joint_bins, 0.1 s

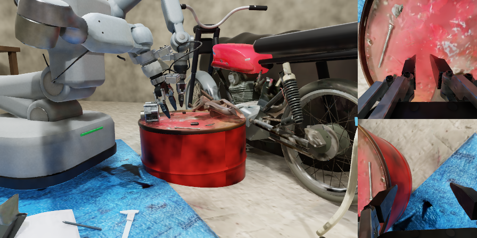R joints -3 50 -51 117 133 -11 73, 424 -32 106, 34 20 -92, 0 -98 -21, 83. L joints 113 77 -36 -111 -19 -12 21, 384 229 103, 0 4 -100, -43 90 4, 21. Camera 723 -948 267, -28 94 -19, 96 29 0

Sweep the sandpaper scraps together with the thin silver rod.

130 113 132 130 133 117 121 255 136 128 116 137 140 124 137 52
